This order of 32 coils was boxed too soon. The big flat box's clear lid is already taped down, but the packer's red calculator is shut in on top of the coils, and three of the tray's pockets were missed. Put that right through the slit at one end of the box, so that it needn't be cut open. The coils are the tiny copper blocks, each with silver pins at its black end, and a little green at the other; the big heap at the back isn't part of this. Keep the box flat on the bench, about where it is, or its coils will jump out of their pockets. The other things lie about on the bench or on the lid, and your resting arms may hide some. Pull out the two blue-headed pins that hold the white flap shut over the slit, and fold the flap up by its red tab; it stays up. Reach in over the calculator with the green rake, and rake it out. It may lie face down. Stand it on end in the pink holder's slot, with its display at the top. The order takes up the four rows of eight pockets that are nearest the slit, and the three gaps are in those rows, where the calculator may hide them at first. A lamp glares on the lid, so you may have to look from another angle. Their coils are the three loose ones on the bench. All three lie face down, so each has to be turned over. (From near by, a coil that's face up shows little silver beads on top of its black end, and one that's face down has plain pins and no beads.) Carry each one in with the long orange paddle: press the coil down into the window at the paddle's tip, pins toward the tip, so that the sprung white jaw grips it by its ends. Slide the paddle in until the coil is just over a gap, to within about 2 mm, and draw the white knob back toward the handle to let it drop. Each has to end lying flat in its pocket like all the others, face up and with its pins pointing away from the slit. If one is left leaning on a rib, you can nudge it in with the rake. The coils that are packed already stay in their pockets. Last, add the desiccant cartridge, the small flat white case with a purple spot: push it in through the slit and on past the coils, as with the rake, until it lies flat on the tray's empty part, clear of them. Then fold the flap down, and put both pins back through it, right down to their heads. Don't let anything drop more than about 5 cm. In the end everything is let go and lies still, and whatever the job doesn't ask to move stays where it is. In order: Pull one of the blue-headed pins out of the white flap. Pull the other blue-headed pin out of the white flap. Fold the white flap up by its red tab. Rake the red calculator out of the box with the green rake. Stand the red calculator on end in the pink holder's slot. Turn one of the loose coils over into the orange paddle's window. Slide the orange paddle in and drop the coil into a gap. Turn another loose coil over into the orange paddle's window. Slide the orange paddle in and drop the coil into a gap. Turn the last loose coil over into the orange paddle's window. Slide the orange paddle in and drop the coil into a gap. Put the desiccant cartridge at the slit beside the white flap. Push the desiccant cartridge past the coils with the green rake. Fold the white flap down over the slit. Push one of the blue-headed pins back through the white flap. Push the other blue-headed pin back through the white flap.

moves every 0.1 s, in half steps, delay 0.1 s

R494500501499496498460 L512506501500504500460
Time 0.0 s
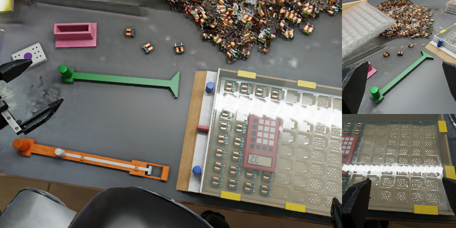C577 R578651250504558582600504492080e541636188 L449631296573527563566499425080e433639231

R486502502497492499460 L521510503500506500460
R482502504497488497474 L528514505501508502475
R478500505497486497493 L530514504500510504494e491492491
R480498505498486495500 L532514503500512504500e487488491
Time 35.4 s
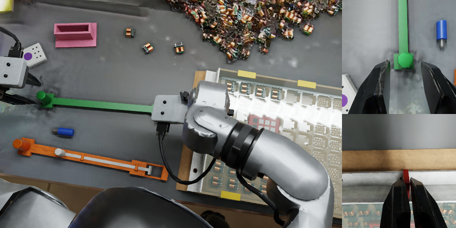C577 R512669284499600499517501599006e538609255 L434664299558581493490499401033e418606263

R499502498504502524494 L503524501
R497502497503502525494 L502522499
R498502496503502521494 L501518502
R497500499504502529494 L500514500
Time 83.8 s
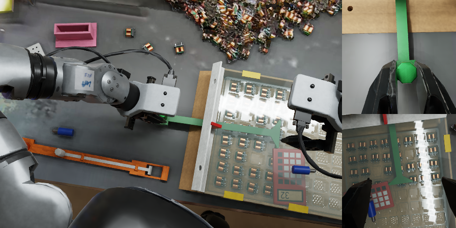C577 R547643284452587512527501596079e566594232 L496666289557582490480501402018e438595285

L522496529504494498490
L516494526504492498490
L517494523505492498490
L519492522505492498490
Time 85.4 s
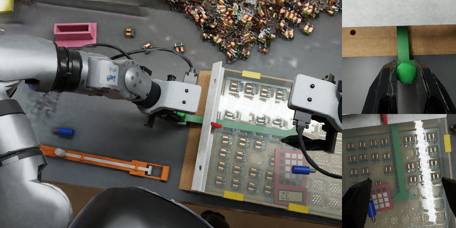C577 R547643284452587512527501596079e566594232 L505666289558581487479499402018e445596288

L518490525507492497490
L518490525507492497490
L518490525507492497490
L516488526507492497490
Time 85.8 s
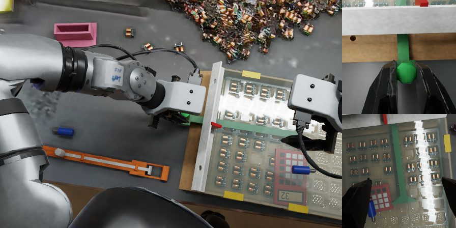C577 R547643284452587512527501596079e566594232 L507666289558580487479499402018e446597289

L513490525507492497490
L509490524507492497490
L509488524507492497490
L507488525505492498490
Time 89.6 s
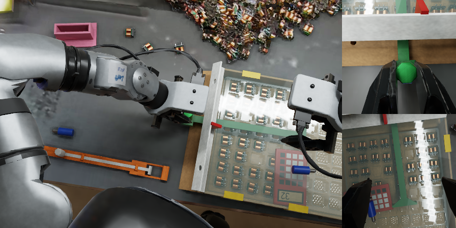C577 R547643284452587512527501596079e566594232 L509666289558580486479499402018e447597289

L504492524508492499490
L504492524508492499490
L504492524508492499490
L504492524507494497490
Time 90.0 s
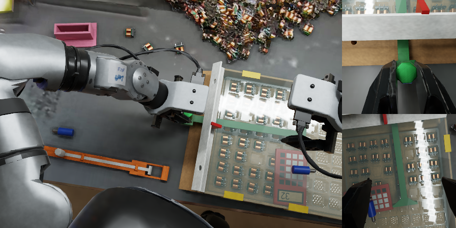C577 R547643284452587512527501596079e566594232 L508666289558580487479499402018e447597289

L506492524507494497490
L504492524507494497490
L504492524506492499490
L504492524506492499490
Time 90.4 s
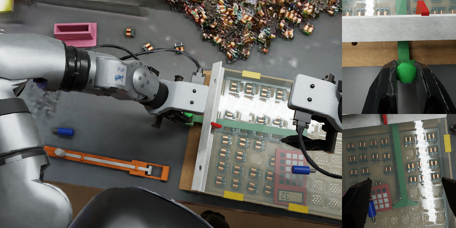C577 R547643284452587512527501596079e566594232 L509665289559580487479499402018e447597289

L504492524506492499490
L507490525507492497490
L507490525507492497490
L505492520505494498490
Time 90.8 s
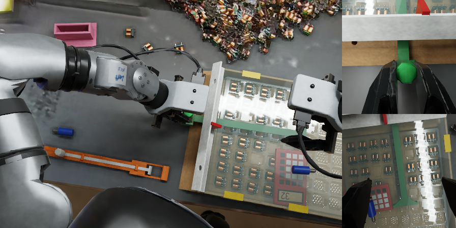C577 R547643284452587512527501596079e566594232 L509665289558580487479499402018e447597289

L504492518505496498490
L504492518505496498490
L507492516504496494490
L513490518502498490490
L512490517502498490490
L507492516504496494490
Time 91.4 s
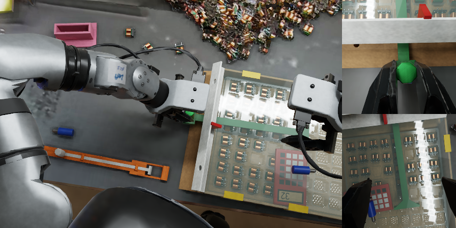C577 R547643284452587512527501596079e566594232 L509665290560579486479498402018e447597289

L509490516505496496490
L509490516505496496490
L507490516505496496490
L507490516505496496490
L509490516505496496490
L509490516505496496490
L508490514505496496490
L508490514505496496490
L507490516505496496490
L507490516506496495490
L507490516506496495490
L507490516505496496490
L512490512505496496490
L516490506505496496490
L516490497505496496490
L514490492505496496490
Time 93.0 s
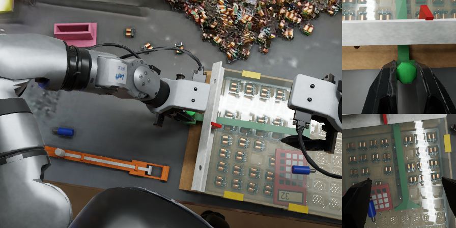C577 R547643284452587512527501596079e566594232 L510665289560579486479499402018e447597289

L509490487505496496490
L506490484503496497490
L505490491
L505490491
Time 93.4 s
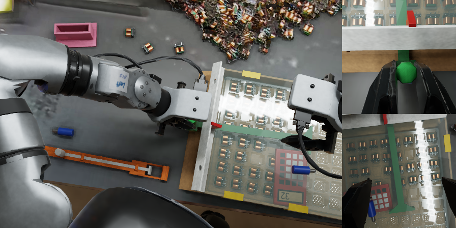C577 R547643284452587512527501596079e566594232 L510665286561579488480500402018e447597289

L505490491
L504492489
L503492492
L503492492
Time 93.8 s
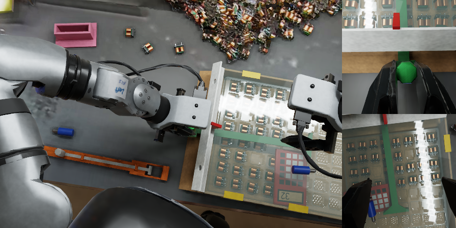C577 R547643284452587512527501596079e566594232 L510665283561579488480500402018e447597289

L503494492
L504494494
L502496495
L502496495
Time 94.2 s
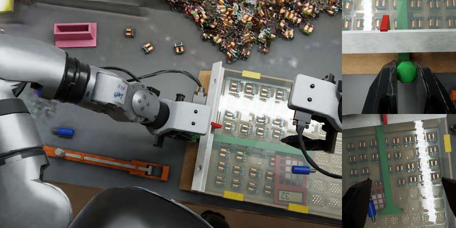C577 R547643284452587512527501596079e566594232 L510664280561578488480500402018e447597289

L502496495
L502496495
L500496496
L501496497
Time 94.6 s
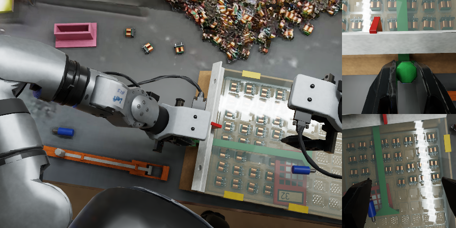C577 R547643284452587512527501596079e566594232 L510664278561578487480500402018e446597289

L501498497
L501498497
L502498495
L502498495
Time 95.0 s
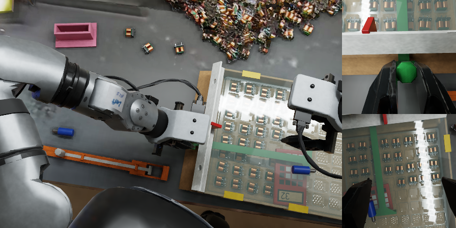C577 R547643284452587512527501596079e566594232 L510664277561578488480500402018e446598289

L501498493
L500498496
hold
L502498504
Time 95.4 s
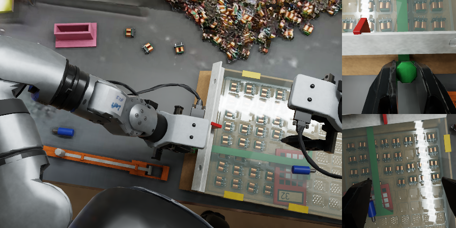C577 R547643284452587512527501596079e566594232 L509664275561578488480500402018e446598289

L502498505
L502498505
L502498505
L502498505
L502498505
L502498504
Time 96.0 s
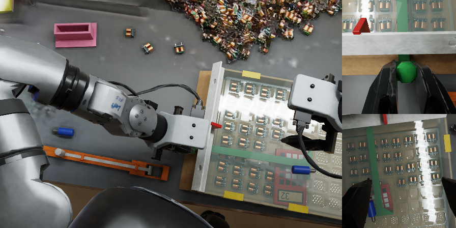C577 R547643284452587512527501596079e566594232 L509664275561578488480500402018e446598289

hold
hold
hold
L504500500
L508500499
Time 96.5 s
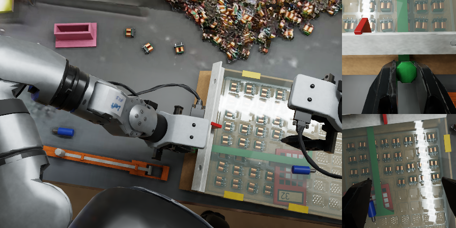C577 R547643284452587512527501596079e566594232 L510664275562578489481501402018e446598289

L508500499
L509500500
L511502499
L509502500
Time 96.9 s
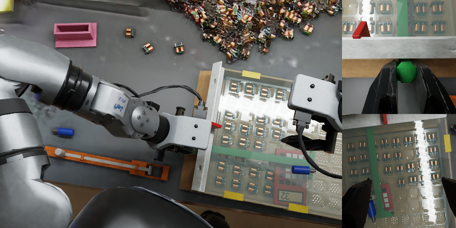C577 R547643284452587512527501596079e566594232 L511664275562578489481501402018e447598289

L505502502
L502500504
L501502502
L501504502501500502490
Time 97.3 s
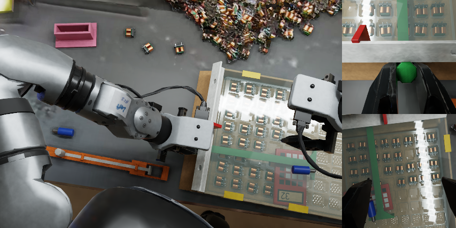C577 R547643284452587512527501596079e566594232 L511664274562578489481501402018e448598290

L501506502502500504490
L501508502
L501506502
hold
hold
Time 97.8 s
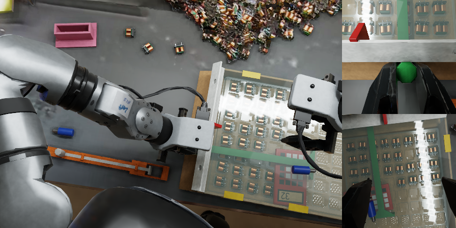C577 R547643284452587512527501596079e566594232 L511665275561579489481501402018e449599290

hold
L497502493501504502490
L493502485499506503490
L487502482496510502490
L483502481496510502490
L477502493499512503490
